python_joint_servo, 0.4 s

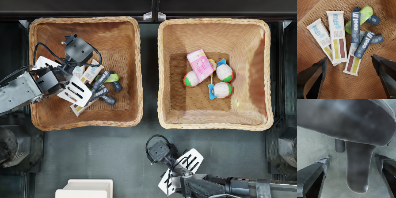R joints 8 19 17 0 53 54, -67 -80 19, 0 1 -100, 71 -70 0, 63. L joints 34 -12 28 7 62 -24, 194 214 158, 19 -13 -97, -59 -81 -1, 63. Camera 115 20 801, 5 0 -100, 1 -100 0
right.servo_j([0.141, 0.327, 0.299, 0.004, 0.921, 0.936])
right.gripper.move(0.063)
left.servo_j([0.587, -0.210, 0.487, 0.114, 1.077, -0.416])
left.gripper.move(0.063)

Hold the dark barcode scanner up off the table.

right.servo_j([0.133, 0.336, 0.303, 0.008, 0.926, 0.928])
right.gripper.move(0.007)
